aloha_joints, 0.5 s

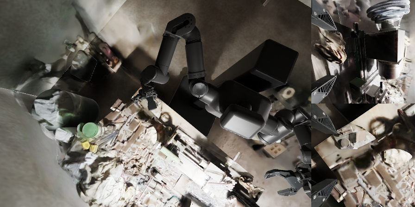R joints 109 -36 -102 -153 -41 44 45, 177 -468 155, 22 1 -98, 72 -67 15, 108. L joints 43 29 83 -148 39 68 -62, 262 445 232, 74 -30 -60, -37 -93 1, 108. Camera 278 -325 1176, -12 -6 -99, -49 87 1
[0.756, 0.511, 1.450, -2.584, 0.676, 1.178, -1.077, 1.00, 1.908, -0.628, -1.788, -2.667, -0.715, 0.761, 0.793, 1.00]

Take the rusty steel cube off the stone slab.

[0.756, 0.511, 1.450, -2.584, 0.676, 1.178, -1.077, 1.00, 2.287, -0.695, -1.897, -2.667, -0.827, 0.628, 0.640, 1.00]
